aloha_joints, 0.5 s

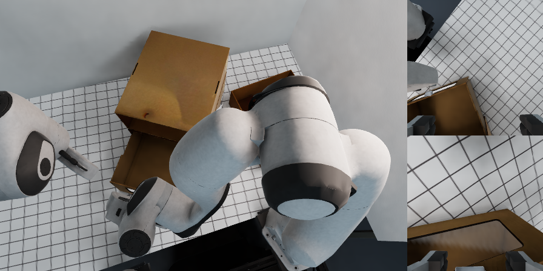R joints 20 20 43 -138 -76 142 35, 239 144 139, 45 1 -89, 61 73 31, 53. L joints -23 -29 15 -149 8 120 -92, 377 239 352, -1 0 -100, 84 54 0, 78. Camera 73 -4 998, 33 -14 -93, -38 -93 0
[-0.393, -0.512, 0.253, -2.606, 0.141, 2.098, -1.609, 1.00, 0.345, 0.357, 0.755, -2.410, -1.329, 2.487, 0.611, 0.68]

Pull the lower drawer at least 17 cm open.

[-0.393, -0.512, 0.253, -2.606, 0.141, 2.098, -1.609, 1.00, 0.287, 0.164, 0.825, -2.473, -1.142, 2.528, 0.418, 0.67]
